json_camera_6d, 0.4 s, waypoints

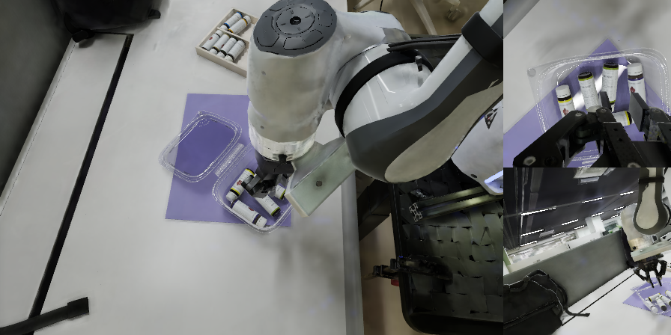R 43 30 594, 1 45 89, -74 60 -29, 27. Camera 668, -1 -45 -90
{"arm": {"position": [0.043, 0.030, 0.594], "rotation": [0.668, 0.661, -0.342, -0.744, 0.602, -0.290], "gripper": 0.027}}

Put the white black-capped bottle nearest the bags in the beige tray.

{"arm": {"position": [0.033, 0.075, 0.686], "rotation": [0.670, 0.660, -0.339, -0.742, 0.605, -0.288], "gripper": 0.027}}
